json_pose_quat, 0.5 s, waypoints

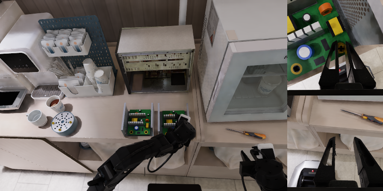R 211 -273 158, 82 4 -58, 5 -100 1, 27. L 345 -66 31, 58 -30 -76, -45 -89 0, 10. Camera 0 6 845, 56 12 -82, 4 -99 -12
{"right": {"position": [0.211, -0.273, 0.158], "rotation": [0.008, -0.887, -0.025, -0.460], "gripper": 0.027}, "left": {"position": [0.345, -0.066, 0.031], "rotation": [0.082, 0.912, -0.219, 0.336], "gripper": 0.010}}

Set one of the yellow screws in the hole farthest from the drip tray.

{"right": {"position": [0.212, -0.274, 0.158], "rotation": [0.008, -0.887, -0.025, -0.461], "gripper": 0.029}, "left": {"rotation": [0.082, 0.914, -0.219, 0.332], "gripper": 0.025}}
